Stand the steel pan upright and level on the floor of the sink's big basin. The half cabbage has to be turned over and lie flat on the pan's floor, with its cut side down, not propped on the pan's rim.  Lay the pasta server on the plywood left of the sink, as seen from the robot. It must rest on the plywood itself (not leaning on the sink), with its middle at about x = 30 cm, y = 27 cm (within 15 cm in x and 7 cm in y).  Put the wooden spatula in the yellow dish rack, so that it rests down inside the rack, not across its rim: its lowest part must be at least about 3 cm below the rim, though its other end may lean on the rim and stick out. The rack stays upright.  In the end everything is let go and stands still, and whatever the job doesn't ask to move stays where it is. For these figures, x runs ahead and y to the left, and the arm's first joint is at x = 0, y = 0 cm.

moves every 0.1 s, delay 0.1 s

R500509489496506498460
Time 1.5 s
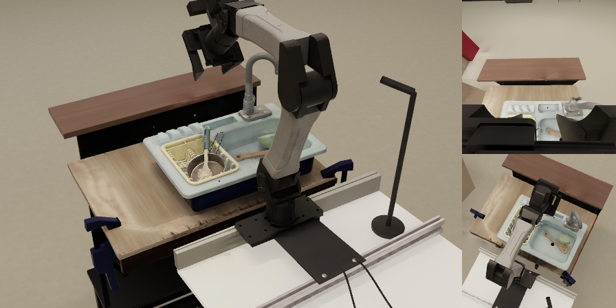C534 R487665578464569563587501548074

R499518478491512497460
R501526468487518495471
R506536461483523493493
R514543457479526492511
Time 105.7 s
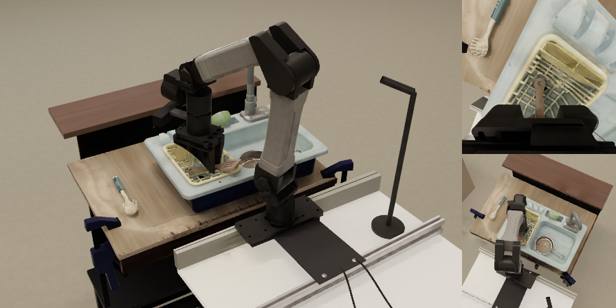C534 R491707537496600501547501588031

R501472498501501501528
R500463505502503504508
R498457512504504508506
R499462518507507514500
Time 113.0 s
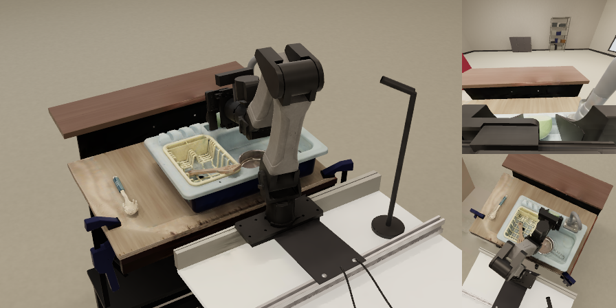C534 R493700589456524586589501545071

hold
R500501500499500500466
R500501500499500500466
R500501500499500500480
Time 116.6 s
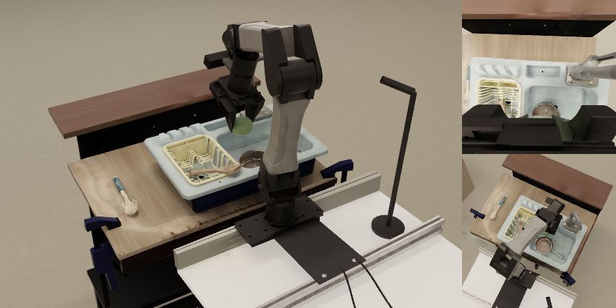C534 R507695564483597519584504553049

R526509478476500481490
R526509479476500481490
R527510481477501481490
R525515483479501483490
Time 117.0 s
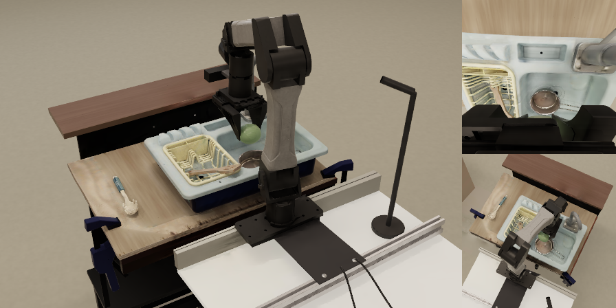C534 R512698558498600494585505552049

R522520486482501485490
R518524491488501489490
R514526496494501492490
R511526498498501494490
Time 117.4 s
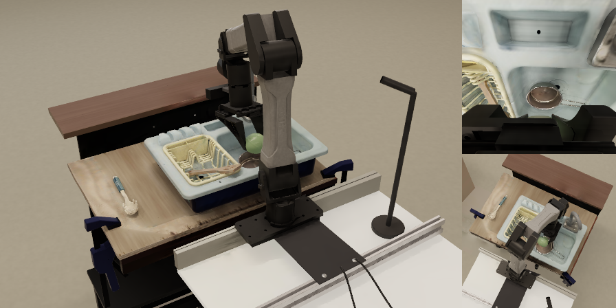C534 R515702554509597476585505552049

R509527500500501495490
R508527504502501496490
R507525506503501497490
R506524507504501497490
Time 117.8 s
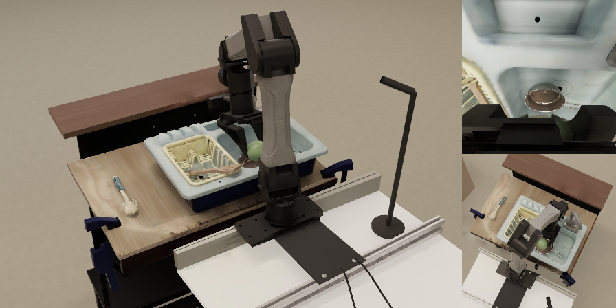C534 R516707552511595472586505551049

R506523506504501497490
R507523506503501497490
R507523505503501497490
R507520505503501497490
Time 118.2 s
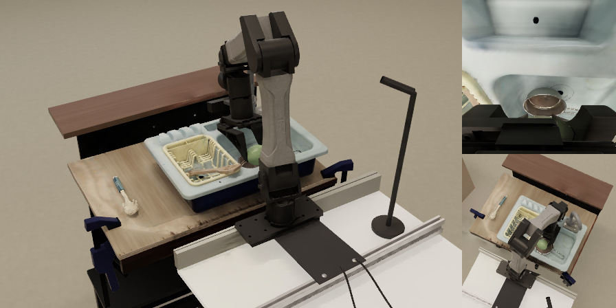C534 R516710552511596473586505551049

R507516504503501497490
R507514504502501497490
R507513504502501497490
R507513503502501497490
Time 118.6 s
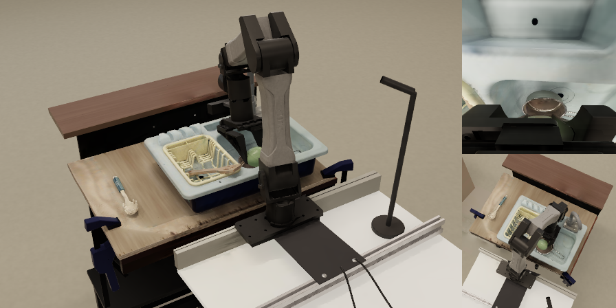C534 R516711553510596473586505551049

R507512504502501497490
R506510503502500497490
R504507503
R502503502
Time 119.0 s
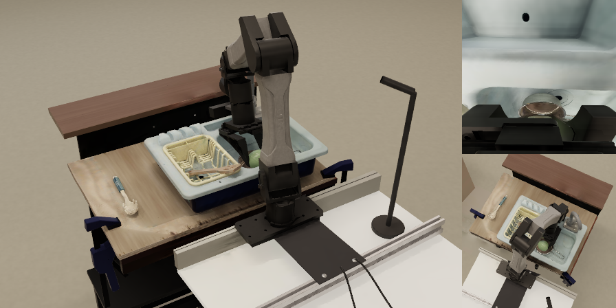C534 R518714553512596474586503551049

R501501501
hold
hold
hold
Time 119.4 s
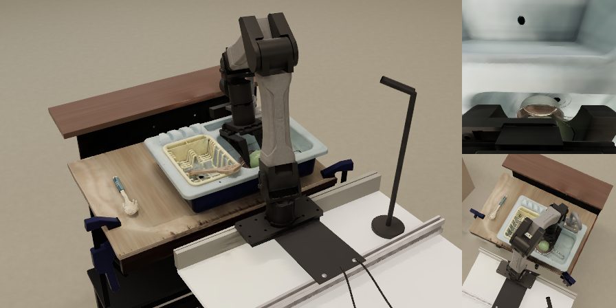C534 R518714554513596476586501551049

hold
R500499499499500500514
R500499499499500500509
R500487499499500500507
R500475499499500500494
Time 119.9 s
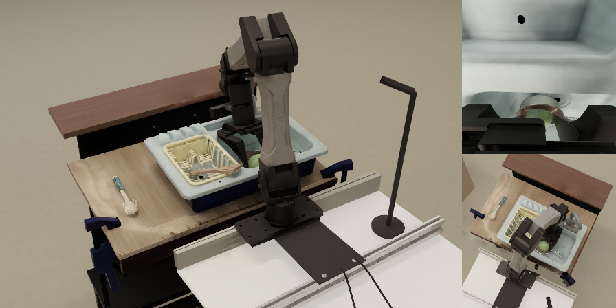C534 R518714554513596476586501551058

R499461499500500500505
R497450501502501501500
R491445500508501504500
R485443496513501507500
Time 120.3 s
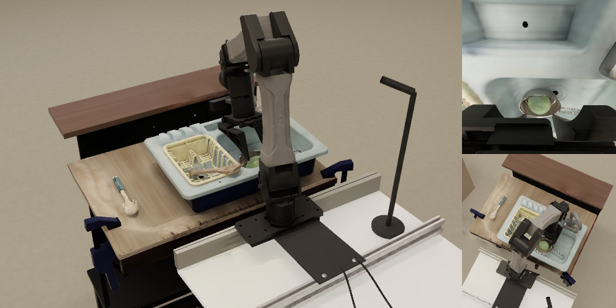C534 R518708555513596476586501551057

R479446493516501510500
R474450492517501511500
R471453493517501513500
R470455494517502514500
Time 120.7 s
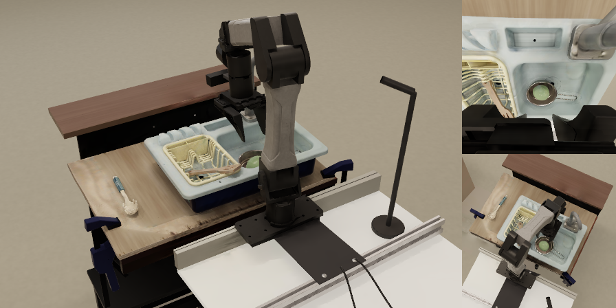C534 R514694555507600494587497550057

R478466494511501511500
R485477494506501508500
R490486494501500505500
R492489494500500504500
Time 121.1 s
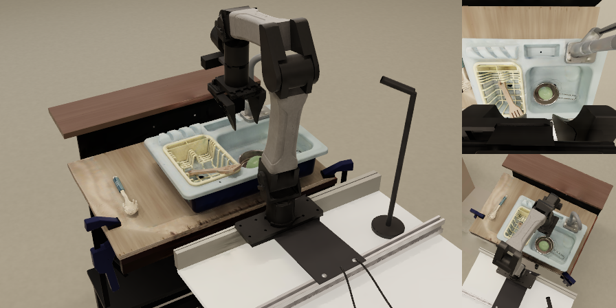C534 R510687555500600506588497548057

R493489494500499504500
R493489494500498504500
R494490495500498504500
R496492496501499503500
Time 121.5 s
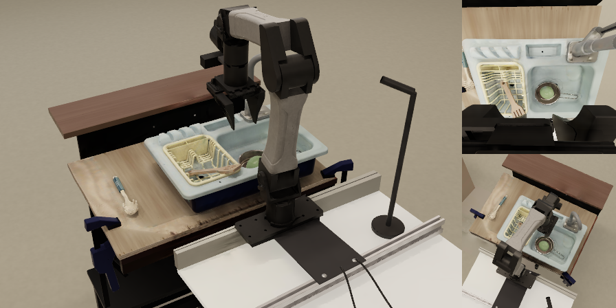C534 R508686554499600505588499548057

R498495498
R500498499
hold
hold
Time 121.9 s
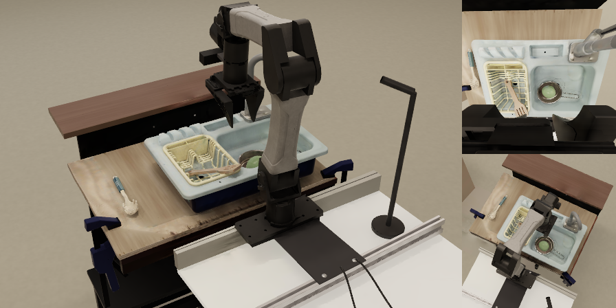C534 R508684553496600506588500548057

hold
hold
hold
hold
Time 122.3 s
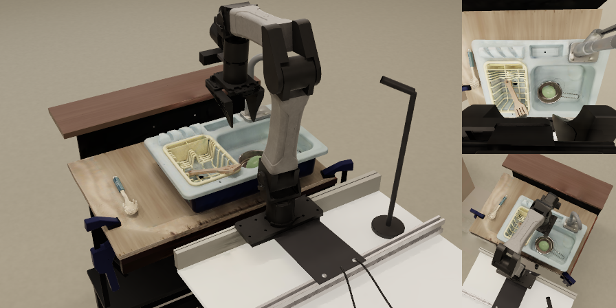C534 R508684553496600506588501548057

hold
hold
hold
hold
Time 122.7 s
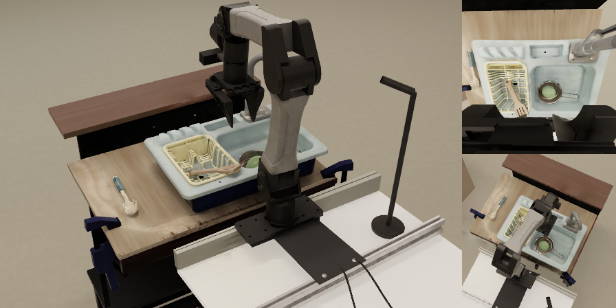C534 R508684553496600506588501548057

hold
hold
hold
hold
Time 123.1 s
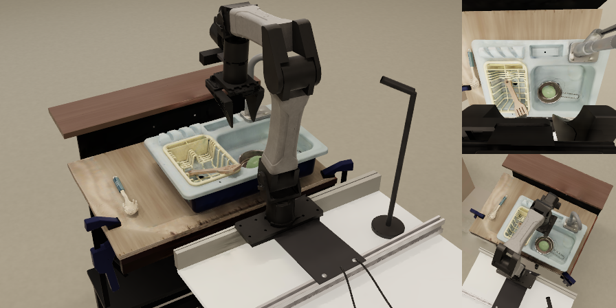C534 R508684553496600506588501548057

done
